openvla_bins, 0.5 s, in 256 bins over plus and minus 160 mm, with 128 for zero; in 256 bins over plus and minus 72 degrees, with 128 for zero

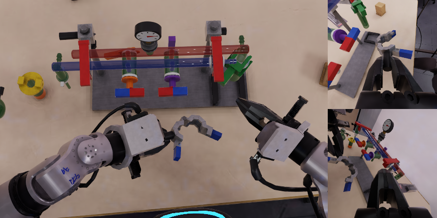R 128 -9 717, -73 -59 34, 50 -80 -32, 0. L -2 50 772, 72 -12 69, 32 93 -17, 15. Camera 927, 0 -28 -96

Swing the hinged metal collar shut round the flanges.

95 53 135 92 117 138 0 128 128 128 128 128 128 0
